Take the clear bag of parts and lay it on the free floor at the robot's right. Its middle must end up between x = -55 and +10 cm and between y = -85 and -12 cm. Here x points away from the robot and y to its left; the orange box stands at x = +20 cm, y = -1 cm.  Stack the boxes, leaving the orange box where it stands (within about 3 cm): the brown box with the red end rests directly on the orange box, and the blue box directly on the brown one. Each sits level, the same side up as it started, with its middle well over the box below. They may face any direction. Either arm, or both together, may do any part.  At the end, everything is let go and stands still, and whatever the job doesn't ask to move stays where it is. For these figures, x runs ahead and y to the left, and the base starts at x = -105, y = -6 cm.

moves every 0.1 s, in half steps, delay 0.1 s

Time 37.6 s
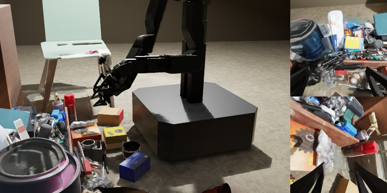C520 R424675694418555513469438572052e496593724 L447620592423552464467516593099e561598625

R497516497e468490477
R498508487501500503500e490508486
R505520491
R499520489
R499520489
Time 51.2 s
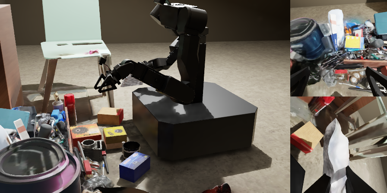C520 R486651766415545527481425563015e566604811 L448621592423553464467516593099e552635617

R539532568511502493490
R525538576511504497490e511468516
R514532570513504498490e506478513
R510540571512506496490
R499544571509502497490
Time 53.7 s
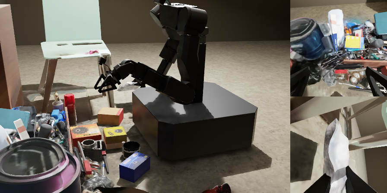C520 R474690826413534536484411544015e547608815 L448621592423553464467516593099e552635617

R488558568508512501490
R494566563509512499490
R500560557507512498490
R508566545505512497490
R514568540505512497490
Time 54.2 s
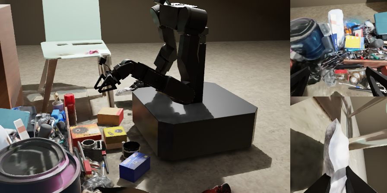C520 R469703834412531537486410541015e536620805 L448621592423553464467516593099e552635617

R514560540506516496490
R517552531504514495490
R525538527504512495490
R528532530504514493490
R528528518501508496490e479524487
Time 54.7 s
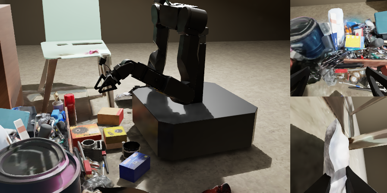C520 R467713837413530540487409540015e520629792 L448621591424554464467516593099e552635617

R525530515501508498490e479526487
R520532517501512496490
R508522507500506500490
R505522504 L500496500
R505522504500506500490
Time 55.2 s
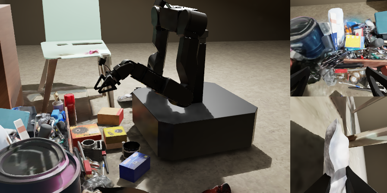C520 R470717838414531540486409540015e518633792 L448621592424554464467515593099e550638617

R504522506500506500490 L501496498
R505524504500506500490 L501496496
R505518504500506500490 L501496496
R505518504498506499490
R507518504498508499490
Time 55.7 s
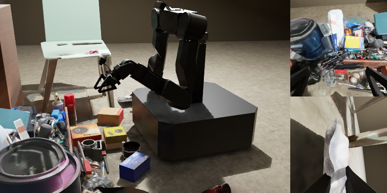C520 R470719838413530540486409538015e518636792 L448621592423553464467515593099e549641616

R505516504498508499490
R505516504496508499490
R505514504496508499490
R508512503496506499490
R508512503496506499490
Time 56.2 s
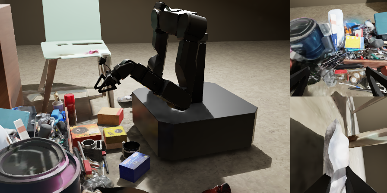C520 R470720838413529540487408538015e517637791 L448621592423553464467515593099e548642615

R508512503496506499490
R508510503499506497490
R508510503499506497490 L500504500
R508510503 L500504500
R510510501 L500504500
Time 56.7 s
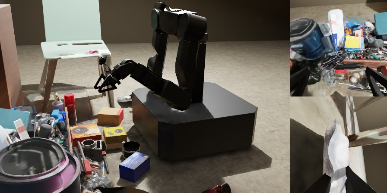C520 R469720839414529542488409539015e517637791 L448620592423553464467515593099e548642615

R508510501
R511510499 L500504500
R509508503 L500504500
R510508501 L500504500
R510508501 L500504500
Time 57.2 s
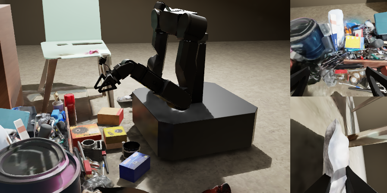C520 R469720839414530542488409539015e517637791 L448621592423553464467515593099e548642615

R508508501501502498540 L500504500
R506508500500502500540
R504504499500500500540 L500504500
R489498501501500503540
R482494498501498504534
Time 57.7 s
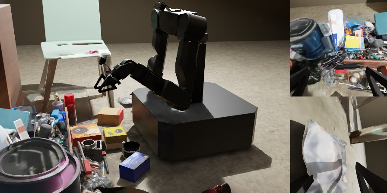C520 R473722839416533543485410540063e517638791 L448621592423553464467515593099e548642615

R484496497501498504520
R490498499499498502506
R494500500
hold
hold
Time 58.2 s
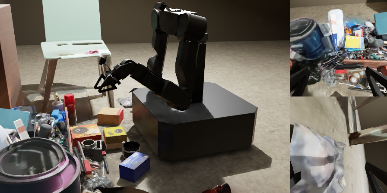C520 R471722839415532543486410540090e516638790 L448621592423553464467515593099e548642615

hold
hold
R506500506
R511502506e500502500
R516500501e533500513
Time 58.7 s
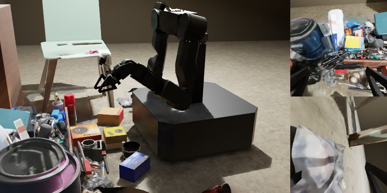C520 R470721839416530545491410542091e519637791 L448621592423553464467515593099e548642615

R508504477504484493500
R537488491495514509500
R544496468
R552484452495496503500
R549474453495498503500e601474526
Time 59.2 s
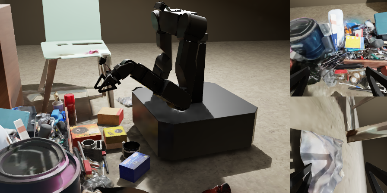C520 R478718838416531545487408538091e532634798 L448621592423553464467515593099e548642615

R532456454493496502500e593460538
R529440472492504506500
R511456466492496504500
R498454470491498501492 L501508503501500498490
R498448468492500499492 L500512506503500499490
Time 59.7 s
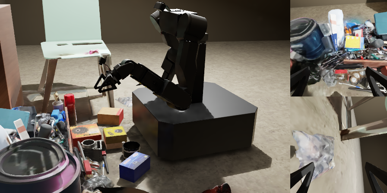C520 R486706835416530545487408537089e550623807 L448621592423553464467515593097e548642615

R501434466491496501500 L499514508503502499495
R503442461487498496483 L498524518504504495491
R494448443483500494483 L497532527506504494491
R487454437482498496492 L497536528506504494494
R487470426479500493484 L497546539509504492490
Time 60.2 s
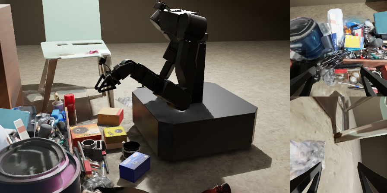C520 R483688831416532544487409540064e554609818 L448621592423554465467515593080e548642616

R491482419477502488484 L497558552512506489490
R487480411475500487492 L495564558514508490495
R496490435482500492500 L496550539510506491500
R496490435482500492484 L495554540510506489490
R500496430478504484484 L494560551512506489490
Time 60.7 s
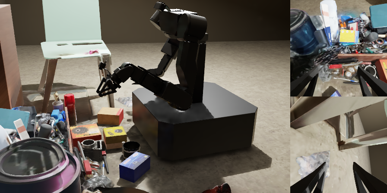C520 R476681819418541540482416551043e551602823 L448628598425559469471512595067e550644619

R489484412473500487492 L494572561515508488495
R493488432480502491500e495498503 L497564552513506487500e508512522
R501496435479504489484 L497560547512506489490
R498492430477506486484 L495560551512508489490
R486482415475504487492 L500572557513508485495
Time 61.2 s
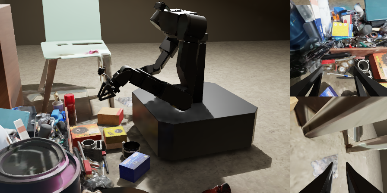C520 R473676806423553535476424560017e548600825 L447637606428565476475507597052e551645622

R485486432480502491500 L499562552513508487500
R481486432477502492488 L497558552512508489491
R487490424475504485487 L499562554513506487490
R479480413475504487500 L499574565515508486494
R482484427477502492500 L501560555512506489500
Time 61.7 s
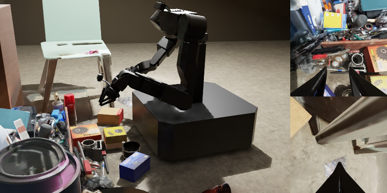C520 R467671793428563530472434570000e544600826 L447647614432571484479502598039e551646626

R489494425478500490500 L500560551512506489490
R496506418476502484500 L497562558513508487490
R484498402471502486500 L500574568516508484495
R493500428478502490500 L501556553512506489500
R503516427479502489500 L504556552512506489490
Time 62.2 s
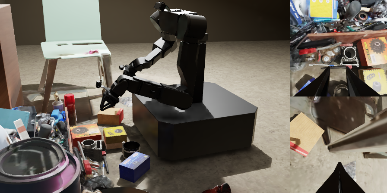C520 R460666779432570522470446578000e537606824 L447657622437577492482496598029e551647630

R509532417477504482500 L500560557513508487490
R496528398472502484500 L500572570515510486495
R500520424477502488500 L502556558512506489500
R506526430479502487500 L506556553510506489491
R508536418479502482500 L504558558512508489491e497504508
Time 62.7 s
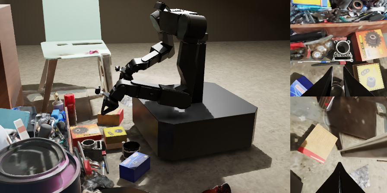C520 R457669766437576514468458585000e533616817 L447666629441581500486490599017e551648633

R500540401474500483500 L503568566513508485495e495504509
R504536425480500485500 L506556551506508487500
R508536433482502484500e494548456 L504552546510506489491
R508540418479502480500e493554447 L502556556512506489491
R499540403474502483500 L501564566513508487500
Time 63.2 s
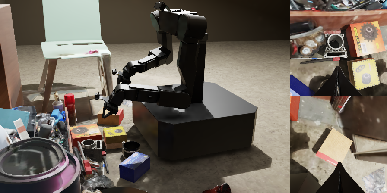C520 R455673752443582505467472590000e530625809 L447676637447584507488484598000e550648634

R500530424481500487500 L502550558510508489500
R505532428482500484500 L502544551510506491500
R508538414479500482500 L502544551511506491500e487502502
R500538399476500484500 L501550561512506489500e484500503
R508532420480498483500 L501540542503508491500
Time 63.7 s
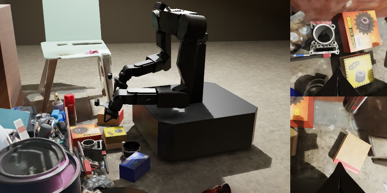C520 R451679737449586495468487594000e527634798 L448686647453587517491477597000e549648636

R506530424482498484500 L498532531504506493500
R503532415480498483500 L497528533506504496500
R501534395476498484500 L498532537506504494500
R507526416482496485500 L500526538506504494500
R510528421482496484500 L496518537506504496500e485500499
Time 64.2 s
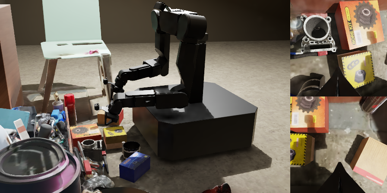C520 R448684723456588484469502595000e523641786 L448692650457588519491475596000e547648636

R505530411479498482500 L495514534505504497500e485500495
R500530399476498484500 L496516524501506496500
R505522415481498487500 L502518513
R510522434485498487500 L503516511
R511520434485496487500 L503514511
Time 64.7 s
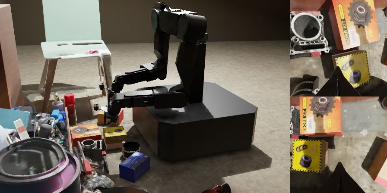C520 R446689710462589474470515594000e519644776 L447693654458588523493472596000e545648636

R506516432485496489500 L503512511
R506510437487496489500 L503512511
R510510444489496490500 L503510511e494500487
R513508449491496491500 L503510511e494500485
R514506452491496491500 L502510501
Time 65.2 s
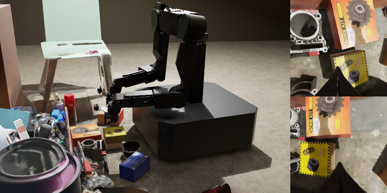C520 R445692703465588468472522593000e517646771 L448694656459588524493471595000e545647635

R512504451490496492500 L499506497
R512504451490496492500 L500504500
R513504449488496492500 L498504499
R511502453490496492500
R511500461492496493500
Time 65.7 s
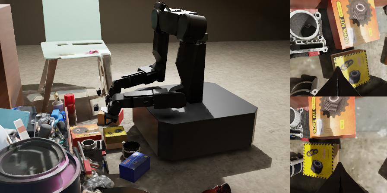C520 R444693699467588466472526593000e516646769 L447694655460588523493472596000e545647634

R511498466494496494500
R513498468494496494500
R511498466494496494500
R513498468493496496500
R509498473495496496500
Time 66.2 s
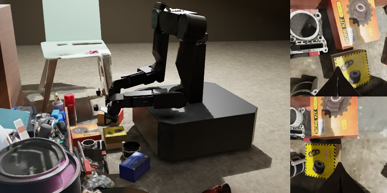C520 R444693698468588464472527592000e516647768 L447694655460589523493472596000e544647634

R511502485
R503500491
R502500494
R501502496
R501502496
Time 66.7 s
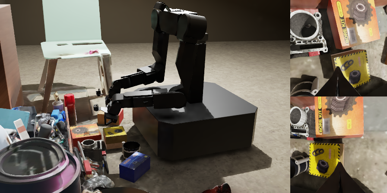C520 R445693695470588463472529591000e515647767 L447694655460589523493472596000e544647634

hold
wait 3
B499497494
B497492488
B496488483
R501504503 B494484481
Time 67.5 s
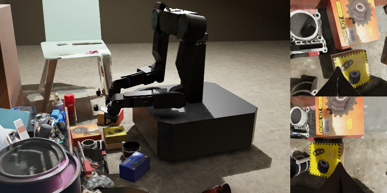C520 R445693696470588462472530591000e516647768 L447694657460589523494472596000e544647635

R501504504 B493483479
R501504504 B493482479
R501504502 B493482479
R501504502 B493482480
R501504502 B493482480
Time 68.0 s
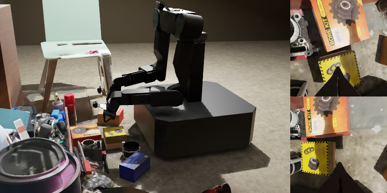C520 R445693708468588464477530593000e519647775 L445694668461589525499472596000e540647641

R501504502 B492482480
R501504502 B492482480
B492482480
R502504500 B493482480
B493483480
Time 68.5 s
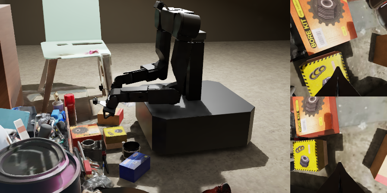C520 R445693719466588466481530594000e522647784 L443694680462589527503472596000e538647649

B493483480
B493483479
B493482479
B493482480
B493482480
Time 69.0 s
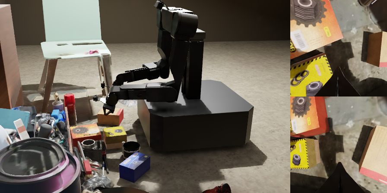C520 R446693731464588467486530594000e526647792 L442694692464589529508472596000e535647656

B492482480
B492482480
B492482480
B493482480
B493482480
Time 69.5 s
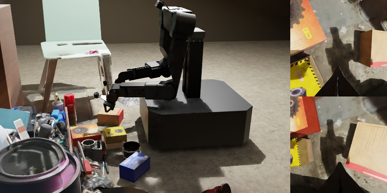C520 R448693743463588469490530595000e531647799 L442694704465589531513472595000e533647664

B493482480
B493482480
B493482479
B493482479
B493483479
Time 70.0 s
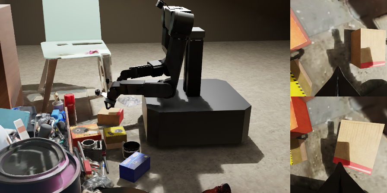C520 R450693755461588471495530595000e536647807 L443694716467589532517472594000e531647671

B493483480
B493483480
B493482480
B493482480
B493482480
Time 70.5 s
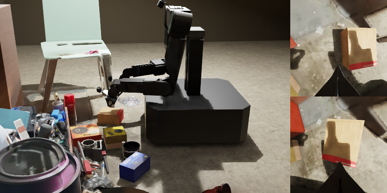C520 R453693766460588473500530596000e541647814 L444694728469589534522472593000e530647679

B493482480
B494486485
B496491491
B498495496
hold
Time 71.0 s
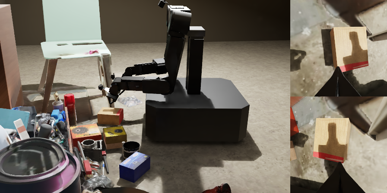C520 R456693776459588474504530595000e546647820 L445694738470589535526472592000e529647685

hold
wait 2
R496512500 L500510502
R490522500 L498520502
R482548502 L496544504
R468562503 L492560508
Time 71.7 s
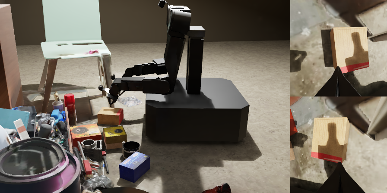C520 R456695777459587475503529596000e545647820 L444697738469588535526472593000e528647686

R462570501 L492568512
R464574499 L494572518
R476562501500500496500 L498556518
R480562502 L496558516
R476560501 L490556516
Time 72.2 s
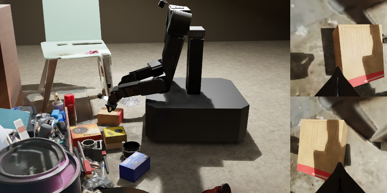C520 R448710777458587474502529596000e537646818 L442711739469588535526473593000e523646688

R482548498 L494546514
R486540496 L498542514
R488538494 L498540516
R490536494 L498534514
R490526490 L500526518e470490509
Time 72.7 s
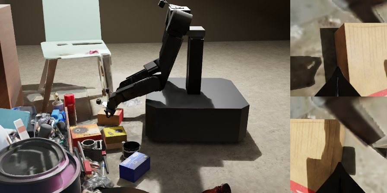C520 R445720777459588475503529596000e530645816 L439721741469588535526473593000e516643691

R490520486 L500520520e472492509
R488516484 L500518514
R490508480 L500512516
R492504480 L505506526
R492502478 L503502530
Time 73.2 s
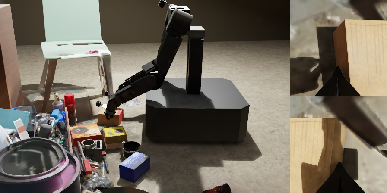C520 R444723775459588475503529596000e527645813 L439724743470589535525472593000e511641692

R492500480 L501500526
R491498476 L503498528
R492498478 L503498528
R492498478 L503498526
R494498480 L503498526
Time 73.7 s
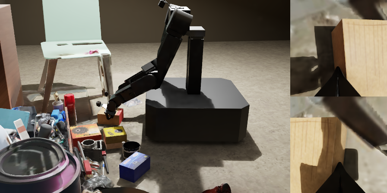C520 R444724775460588476505529596000e526645812 L439725744470589534524473593000e511641693

R494496480 L503496524
R494496480 L503498524
R494498480 L503496524
R494496482 L502498522
R494496482 L502496522
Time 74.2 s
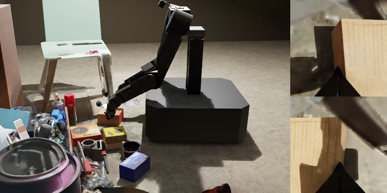C520 R444724775460588476505529596000e526645812 L439725744470589534524473593000e510641694

R494496482 L502496522
R496496484 L502498522
R496496484 L502496522
R496496484 L502498520
R496498486 L502496522
R496498486 L502496520
R496498484 L502496522
R496496484 L502496522
R496496484 L502498520
R496496484 L502498520
R496498484 L502498520
R496498484 L502498520
R494496482 L502498520
R494496482 L502498520
R494496480 L502498522
R494496480 L504498522
R494496478 L504498522
R494494478 L504496522
R494492478 L504494522
R494484478 L504488522
R496480480 L502480522
R494470480 L496468522504502504500e508506488
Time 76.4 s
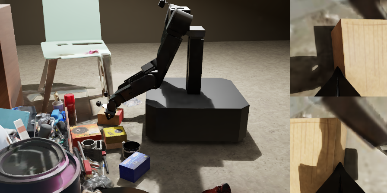C520 R444724775461589477506528596000e526645812 L440725744471590532524474594000e511641694

R492460478496496506500 L492460522506502506500e508506484
R489452474496496508500 L486450518504506510500
R487448474496496508500 L484446518506502510500
R489448476494496508500 L486446518506502508500
R491448476494496510500 L486446518506504508500
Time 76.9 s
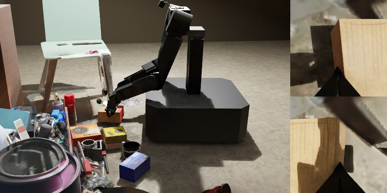C520 R444719775463590478506526596000e528645813 L440720744472591532523474594000e513642691

R491448476494496510500 L486446516506504508500
R491448474494496508500 L488446516506502508500
R491446476496496508500 L488446516506502508500
R491446476496496508500 L488444516506502508500
R491446476494496508500 L488444516506502508500
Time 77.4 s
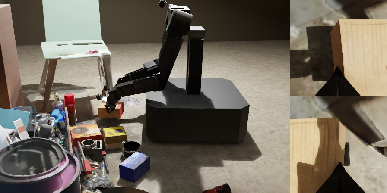C520 R444712775462590478507526596000e530646814 L440712745472591532523474594000e515643689

R493446476494496508500 L488446516506502508500e502502482
R493446476494496508500 L490446516506502508500e502500482
R495446476494496508500 L494446514504506508500
R493446476496496508500 L494446516506504508500
R496448478496496508500 L492444518506504510500
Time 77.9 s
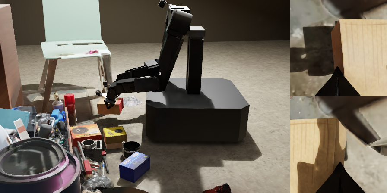C520 R443704775462590478507527596000e531646815 L440705744472591532522474594000e516643687

R498450478494496508500 L494446518506504508500
R500448478494494508500 L496446518506504506500
R500448478496494508500 L494444518506504508500
R497448476496496508500 L492444516504504508500
R495456470494496506500 L490450508504504508500
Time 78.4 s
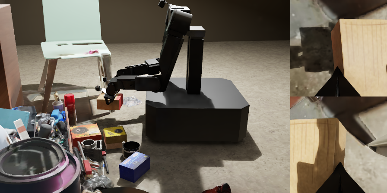C520 R443697775462590478507526596000e532646816 L439697745472590532522474594000e517643686

R493460466494494506500 L490456506506504508500
R487464460496494508500 L488464498506504506500
R481466452496494508500 L482468490506504506500
R473466443494496508500 L478472482504502506500
R467466441494496508500 L470470479504500508500
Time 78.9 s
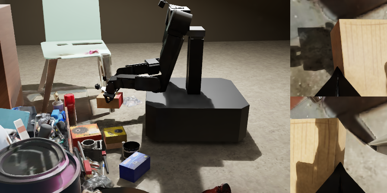C520 R443694773462590478507526596000e531646815 L439695743472590533524473593000e517643684

R467468441494494508500 L468470481504502508500
R469472443494494506500 L470472483504502506500
R471476443494496506500 L472478483504502504500
R473476443496496506500 L472478481504502504500
R473476443496494506500 L474480481504502504500
